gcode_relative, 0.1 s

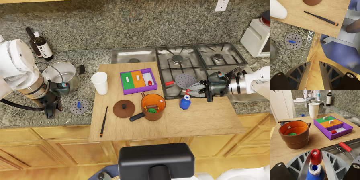R 461 -235 130, 28 86 -44, 95 -31 -1, 23. L 341 313 209, 18 -3 -98, -94 -29 -16, 17. Camera -21 27 722, 65 -1 -76, -4 -100 -3

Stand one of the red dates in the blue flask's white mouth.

T1 G91 G1 X-1.1 Y-2.1 Z0.3 A1.1 B0.6 C-0.9 S12.2
T2 G91 G1 X0.0 Y0.0 Z0.0 A0.0 B0.0 C0.0 S17.5
